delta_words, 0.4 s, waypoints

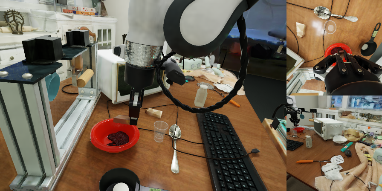R 1 269 382, -3 100 -1, -5 -1 -100, 22. Camera 374, 5 45 89, 99 -10 0

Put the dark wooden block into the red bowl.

R left 30 down 9 near 17 tipaway 1 ccw 4 tipright 1 close 21
